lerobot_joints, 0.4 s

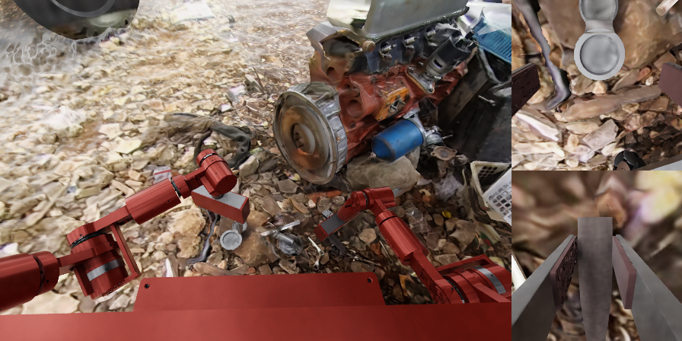R joints 130 -89 -105 -37 11 67 -24, 499 -265 18, 15 3 -99, 53 -85 5, 26. L joints -124 -107 148 -59 -23 91 -32, 467 97 167, -3 -3 -100, -43 -90 4, 93. Torso joints 108. Base. Camera 114 -1 883, 62 0 -78, -2 -100 -2
{"right_j1.pos": 129.8, "right_j2.pos": -88.7, "right_j3.pos": -105.1, "right_j4.pos": -37.3, "right_j5.pos": 11.5, "right_j6.pos": 67.2, "right_j7.pos": -23.9, "right_grip.pos": 28, "left_j1.pos": -124.3, "left_j2.pos": -106.6, "left_j3.pos": 148.2, "left_j4.pos": -59.2, "left_j5.pos": -23.4, "left_j6.pos": 90.9, "left_j7.pos": -32.2, "left_grip.pos": 99, "t1.pos": 108.2, "forward.pos": 0.0, "left.pos": 0.0, "turn_left.pos": 0.0}

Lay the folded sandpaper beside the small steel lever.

{"right_j1.pos": 129.4, "right_j2.pos": -88.7, "right_j3.pos": -105.2, "right_j4.pos": -38.1, "right_j5.pos": 11.3, "right_j6.pos": 67.5, "right_j7.pos": -23.9, "right_grip.pos": 26, "left_j1.pos": -124.3, "left_j2.pos": -106.6, "left_j3.pos": 148.2, "left_j4.pos": -59.2, "left_j5.pos": -23.4, "left_j6.pos": 90.9, "left_j7.pos": -32.2, "left_grip.pos": 100, "t1.pos": 108.2, "forward.pos": 0.0, "left.pos": 0.0, "turn_left.pos": 0.0}
